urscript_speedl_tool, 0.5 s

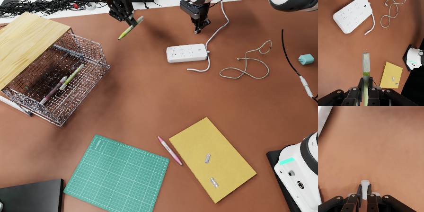R 186 703 904, 1 100 -1, -58 1 82, 13. L -109 471 652, 59 71 -39, 59 -71 -39, 12. Camera 716, -2 85 53, 100 3 0

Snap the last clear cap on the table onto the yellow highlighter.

speedl(in_tool([0.045, -0.018, -0.109, -0.04, 0.03, 0.35]), a=5) # right
rq_move(255) # right
speedl(in_tool([0.000, 0.000, 0.000, 0.00, 0.00, 0.00]), a=5) # left
rq_move(255) # left
